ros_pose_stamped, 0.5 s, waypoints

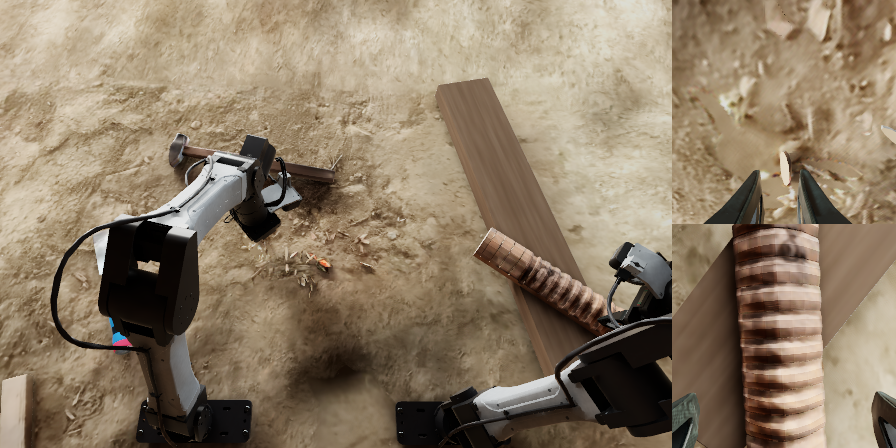R 195 -502 150, 20 29 -94, 77 -63 -3, 96. L 369 142 28, 0 0 -100, -76 -64 0, 22. Camera 27 -22 853, 40 0 -92, 1 -100 0
right_pose: {position: {x: 0.1947, y: -0.5020, z: 0.1501}, orientation: {x: -0.891, y: -0.418, z: -0.155, w: 0.090}}
right_gripper: {position: 0.0959}
left_pose: {position: {x: 0.3693, y: 0.1416, z: 0.0277}, orientation: {x: -0.907, y: 0.422, z: -0.001, w: 0.001}}
left_gripper: {position: 0.0220}

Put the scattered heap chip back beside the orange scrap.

right_pose: {position: {x: 0.1986, y: -0.4957, z: 0.1772}, orientation: {x: -0.894, y: -0.408, z: -0.166, w: 0.077}}
right_gripper: {position: 0.0968}
left_pose: {position: {x: 0.3617, y: 0.1433, z: 0.0156}, orientation: {x: -0.909, y: 0.417, z: 0.010, w: 0.000}}
left_gripper: {position: 0.0226}
